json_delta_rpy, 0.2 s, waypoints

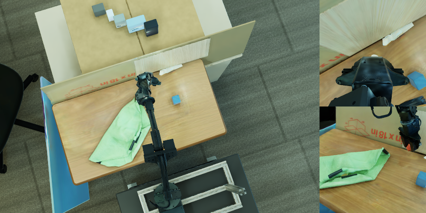R 442 -73 50, 23 -20 -95, -49 -87 6, 26. Camera 122 -1 1493, 14 -5 -99, -31 -95 1

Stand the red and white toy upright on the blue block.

{"arm": {"position": {"x": -25.2, "y": -12.8, "z": 30.0}, "rotation": {"roll": -12.8, "pitch": -8.7, "yaw": -4.5}, "grip": 0.30}}
